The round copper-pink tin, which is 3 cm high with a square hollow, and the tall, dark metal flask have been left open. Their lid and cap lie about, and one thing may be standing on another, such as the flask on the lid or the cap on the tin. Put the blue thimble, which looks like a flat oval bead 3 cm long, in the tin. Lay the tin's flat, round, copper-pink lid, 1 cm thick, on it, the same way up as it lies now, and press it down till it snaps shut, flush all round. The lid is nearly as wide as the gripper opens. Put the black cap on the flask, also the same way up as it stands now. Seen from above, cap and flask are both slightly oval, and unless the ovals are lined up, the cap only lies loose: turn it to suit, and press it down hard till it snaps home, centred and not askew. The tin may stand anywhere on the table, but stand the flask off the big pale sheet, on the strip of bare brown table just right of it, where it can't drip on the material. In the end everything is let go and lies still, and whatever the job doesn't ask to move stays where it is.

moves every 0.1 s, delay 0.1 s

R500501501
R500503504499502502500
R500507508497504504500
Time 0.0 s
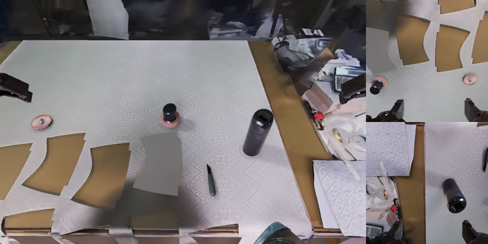C549 R598587342502588547400500503088 L402587346502587548400501503088

R500512514495507507500
R499517521493510509500
R497522527491512511500
R494528533489515512500
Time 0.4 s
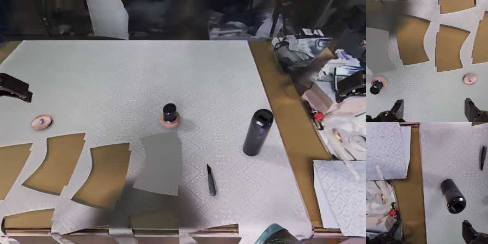C549 R598589345500590544400496508088 L402587346502587548400501503088

R491534539487517512500
R486540543485519512500
R482546547484521511500
R476551549483522509500
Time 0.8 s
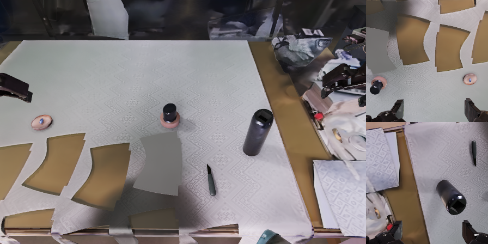C549 R595597353495594534403487522088 L402587346502587548400501503088

R471555550482523507500
R466559550482523505500
R462561548482522503500
R459562545483522502500
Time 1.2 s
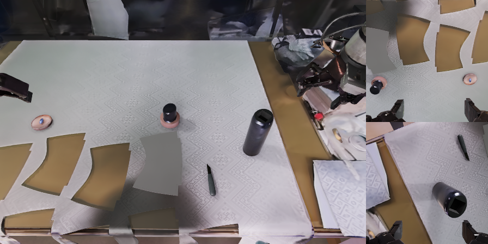C549 R589610365494598521410486542088 L402587346502587548400501503088

R457561541485520500500
R457558536486519498500
R459554531488517497500
R463548525490514497500
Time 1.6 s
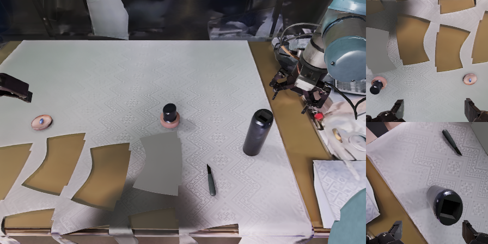C549 R579625374496600508419492558088 L402587346502587548400501503088

R469539520492512497500
R477529514495508497500
R485518509497506498500
R492511505498503499500
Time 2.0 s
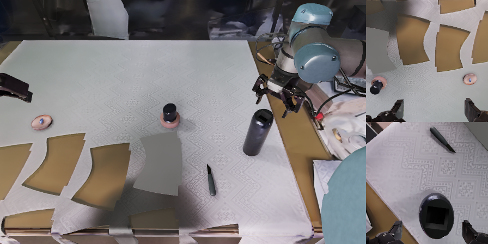C549 R571635379499600501425498567088 L402587346502587548400501503088

R496505503
R498502502
R499501502
hold
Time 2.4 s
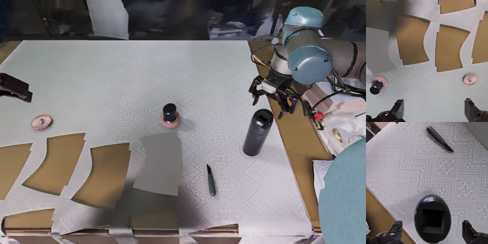C549 R570637380500600500427500568088 L402587346502587548400501503088

hold
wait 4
R500508500
R498524500
R498532500
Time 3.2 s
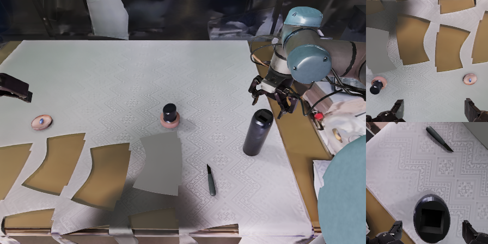C549 R569637380500600500427500568088 L402587346502587548400501503088

R498529499
R498521499
R499513499
R499507499
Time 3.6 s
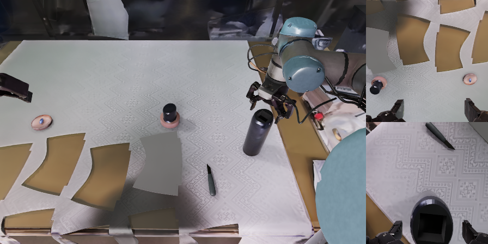C549 R569643380500600500427500568088 L402587346502587548400501503088

R500504499
R500502499
hold
hold
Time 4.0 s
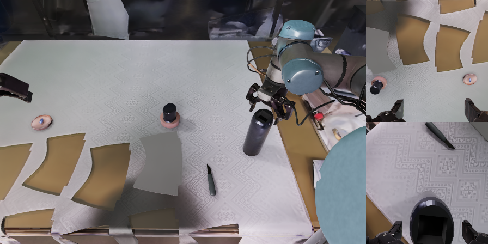C549 R569645380500600500427500568088 L402587346502587548400501503088

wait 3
R500506500500501500500
R500512500500502500500
R500512500
R500515500
R500516500
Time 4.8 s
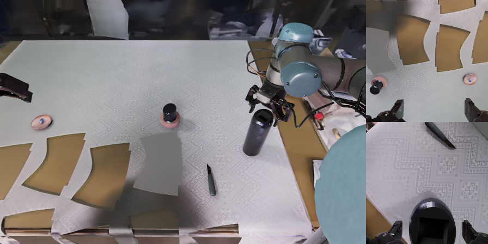C549 R569647380500600500427500569088 L402587346502587548400501503088

R500513500
R500513500
R500512500
R500510500
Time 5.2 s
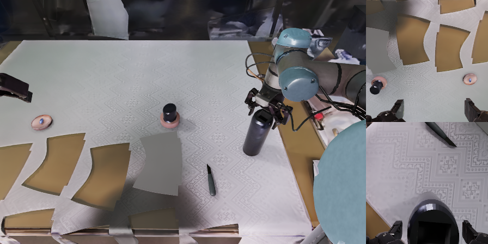C549 R569650380500600500428500569088 L402587346502587548400501503088

R500509501
R500507501500500500460
R500505501500500500460
R500503500500500500460
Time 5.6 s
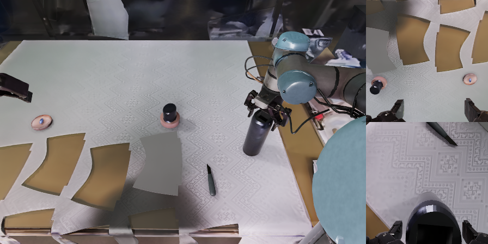C549 R569652380500600500428500569088 L402587346502587548400501503088

R500502500
R500501500500500500460
R500501500500500500460
R500499500500500500460
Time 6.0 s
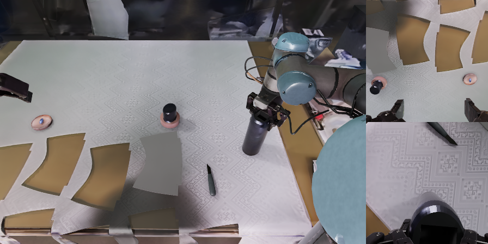C549 R569652380500600500428500569065 L402587346502587548400501503088

R500497500500500500460
R500491499
R500485499
R500479500
R500474501
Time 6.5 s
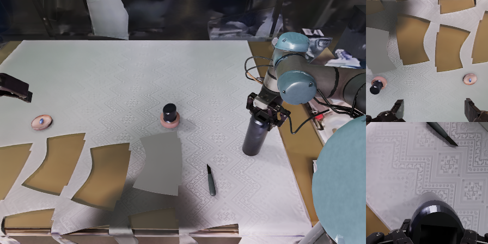C549 R569652380500600499428500569065 L402587346502587548400501503088

R500474501
R500480501
R500485501
R500490501
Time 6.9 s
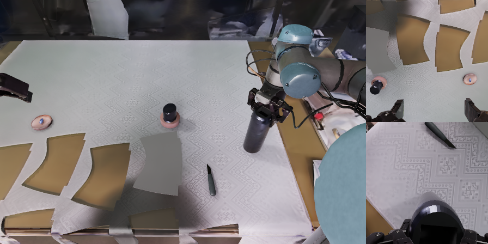C549 R569647380500600499428500569065 L402587346502587548400501503088

R500493501
R500495501
R500496501
R500496501
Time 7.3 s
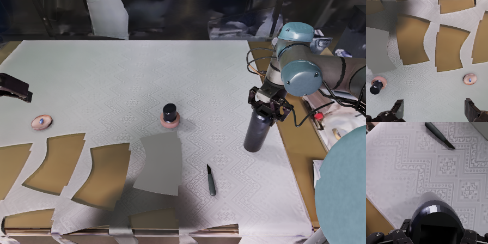C549 R569646380500600499428500569065 L402587346502587548400501503088

R500497501
hold
hold
hold
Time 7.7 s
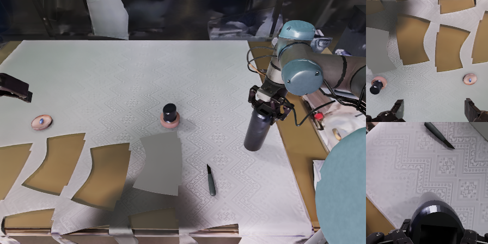C549 R569645380500600500428500569065 L402587346502587548400501503088

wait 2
R515501510
R553500533500501500490
R607501557500502500490
R600502552
R639505559500503500490
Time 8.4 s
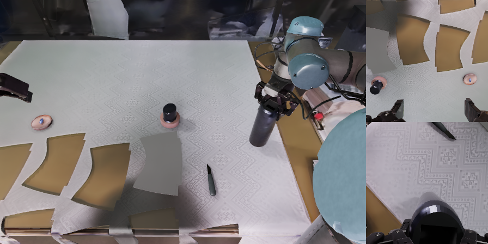C549 R579644387500600500428500570065 L402587346502587548400501503088

R608505542
R628508540
R596507527
R589508521
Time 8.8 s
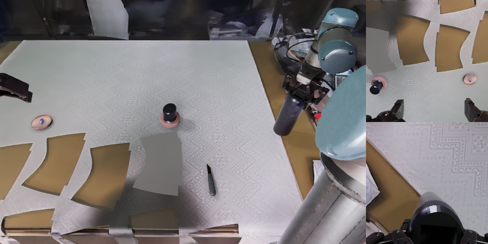C549 R607645400500600501430499571065 L402587346502587548400501503088

R561507512
R539505507
R522504503
R511503501
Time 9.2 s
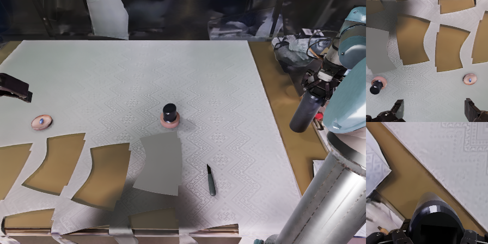C549 R624646404500600501430499571065 L402587346502587548400501503088

R506502500
R504502500
R502502500
hold
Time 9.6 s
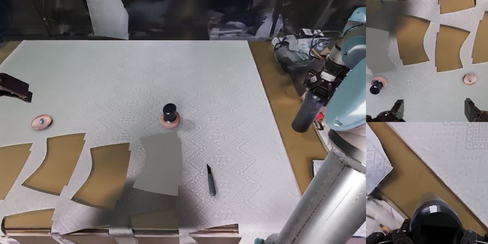C549 R626646404500600500430499571065 L402587346502587548400501503088

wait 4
R499503500
R500507500
R500511500
R499515500
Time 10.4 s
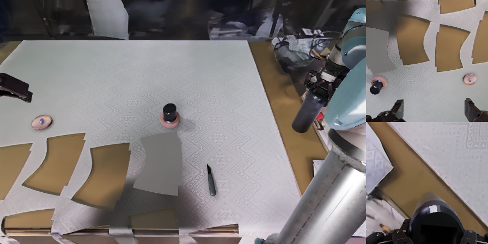C549 R626647404500600500430500571065 L402587346502587548400501503088

R499515500
R499514499
R499511499
R499509499
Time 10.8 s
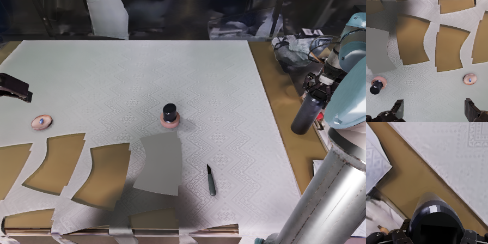C549 R626650404500600500430500571065 L402587346502587548400501503088

R500507500500501500523
R500506500500501500523
R500504500500501500523
R500503500499500500523
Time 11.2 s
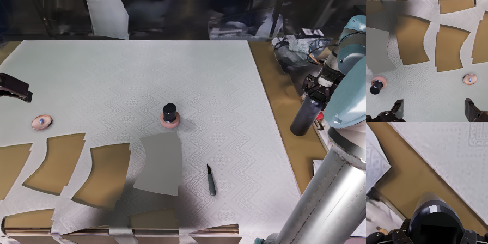C549 R626652404500600501430499572067 L402587346502587548400501503088

R499501499499500500519
R499499499
R499492500
R499486500
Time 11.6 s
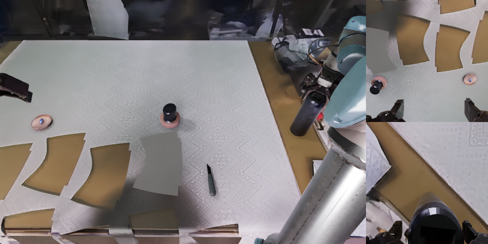C549 R626652404500600500430500572088 L402587346502587548400501503088

R500481500
R500477500
R500474500
R500475500
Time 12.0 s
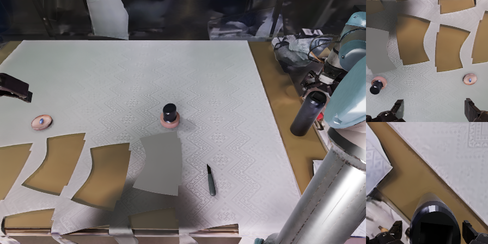C549 R626649404500600499430500572088 L402587346502587548400501503088

R500474500
R500474500
R500473500
R499473500
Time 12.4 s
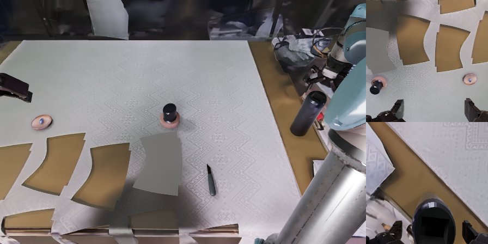C549 R626643404500600499430500572088 L402587346502587548400501503088

R499473500
R499474500
R499480500
R500486500
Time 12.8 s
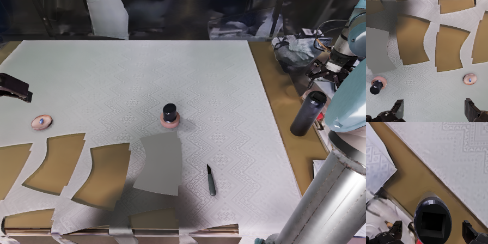C549 R626638404500600499430500572088 L402587346502587548400501503088

R500491500
R500494500
R500496500
R500497500
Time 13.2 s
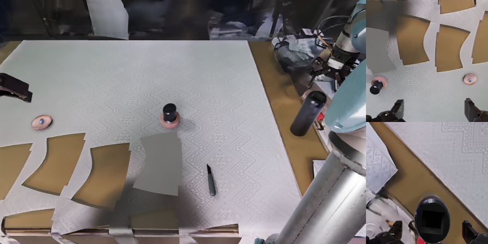C549 R626636404500600499430500572088 L402587346502587548400501503088

R500497500
hold
hold
hold
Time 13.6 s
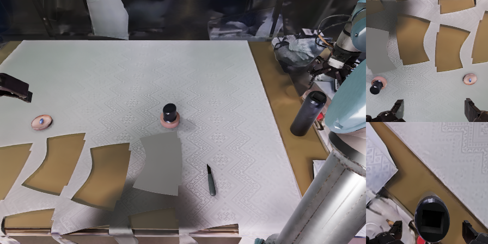C549 R626635404500600500430500572088 L402587346502587548400501503088

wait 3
R492502505
R471507518500497500500
R437513536500493500500
R395522555500488500500
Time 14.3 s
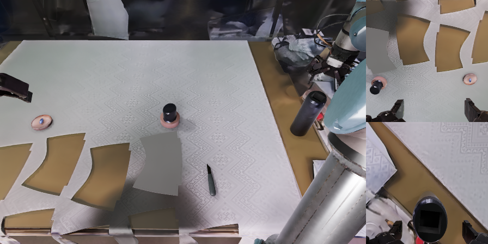C549 R624635405500600500430500571088 L402587346502587548400501503088

R406520548500490500500
R372527555500487500500
R400521540500490500500
R362529543500487500500
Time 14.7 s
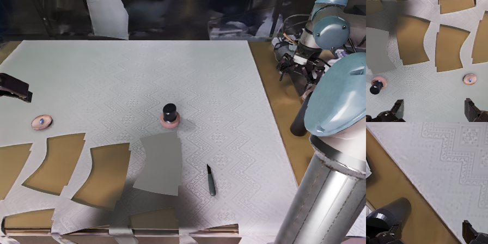C549 R600639417500600500424500565088 L402587346502587548400501503088

R391523531500490500500
R350531531500486500500
R382525521500489500500
R344533517500486500500
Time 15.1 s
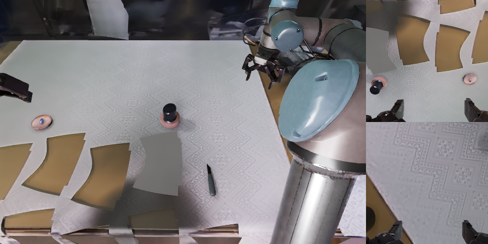C549 R570645425500600500418500557088 L402587346502587548400501503088

R378527510500489500500
R345534501500487500500
R381527498500490500500
R356532488499488500500
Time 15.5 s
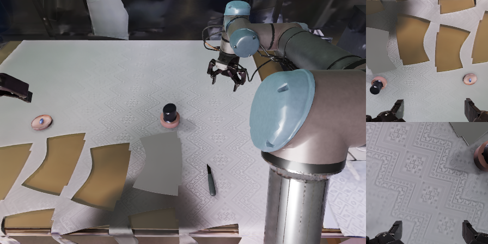C549 R537651428500600500412500548088 L402587346502587548400501503088

R391525488499491500500
R376529479499489500500
R379529474500490500500
R395526474500491500500
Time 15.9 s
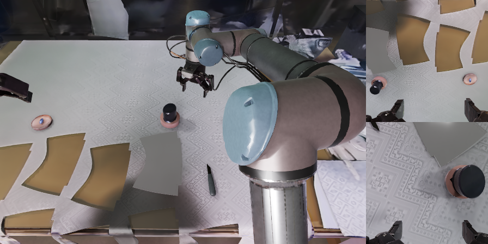C549 R508657425500600500408500540088 L402587346502587548400501503088

R424520480500493500500
R453513487500496500500
R475508493
R488505496
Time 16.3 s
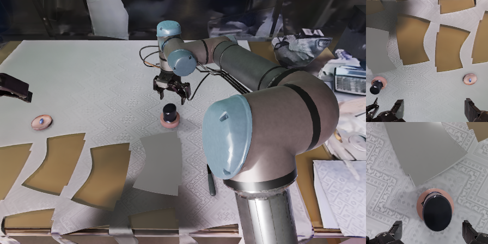C549 R487662419500600500406500534088 L402587346502587548400501503088

R494504498
R497503499
R499503500
R500502500
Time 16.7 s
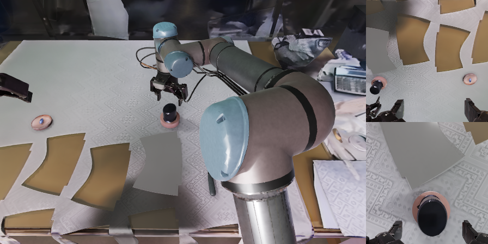C549 R485663419500600500406500534088 L402587346502587548400501503088

hold
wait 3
R499506499500504500500
R498511498500508500500
R497517497500511500500
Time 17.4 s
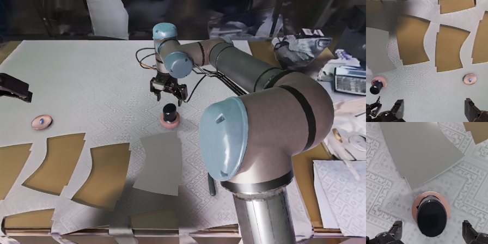C549 R485663419500600500406500535088 L402587346502587548400501503088

R497520496499512500500
R497522496500509500500
R498523497500506500500
R498524498500504500500
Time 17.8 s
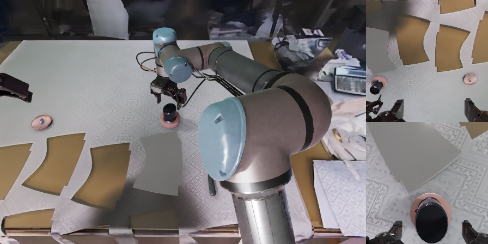C549 R485667418500600500410500543088 L402587346502587548400501503088

R499525499
R499525499
R500522499
R500519499
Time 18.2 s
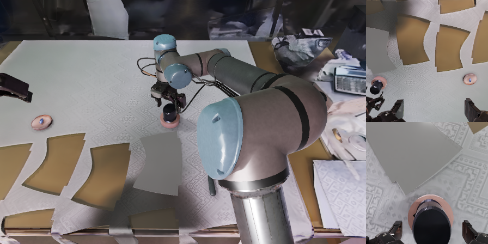C549 R484673418500600500411500545088 L402587346502587548400501503088

R500516499
R500513499
R500511499
R500508499500500500460
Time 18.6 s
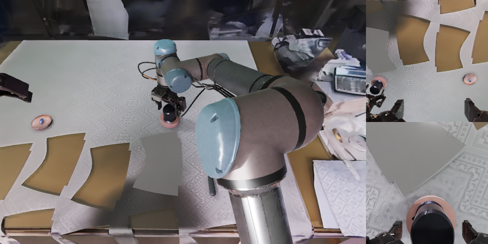C549 R484677418500600500411500545088 L402587346502587548400501503088

R500506499500500500460
R500504499500500500460
R500503499
R499502499499500500460
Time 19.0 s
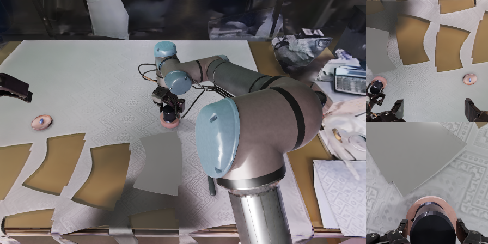C549 R484678418500600501411500545065 L402587346502587548400501503088

R499501499499500500460
R500501499499500500460
R500501499499499500460
R500499499
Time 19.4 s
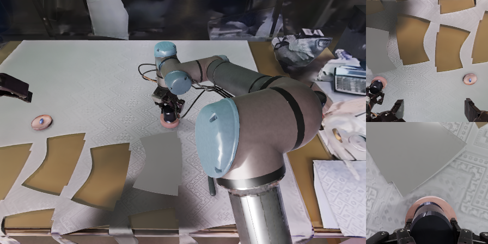C549 R484678418500600500411500545057 L402587346502587548400501503088

R500497499
R500491499
R500486500
R500480500
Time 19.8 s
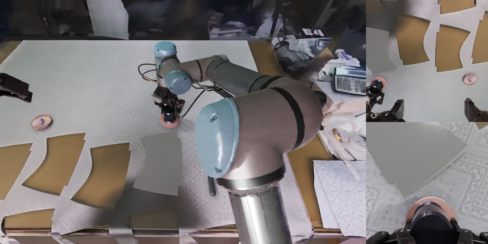C549 R484678418500600500411500545057 L402587346502587548400501503088

R500475501
R500471501
R500470501
R500474501
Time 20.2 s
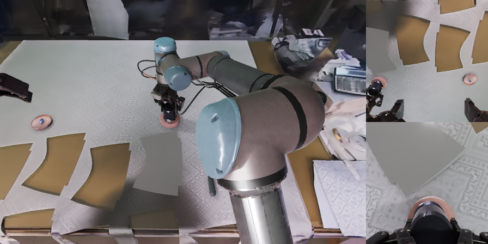C549 R484674417500600499411501545057 L402587346502587548400501503088

R500480501
R500486501
R500490501
R500493501
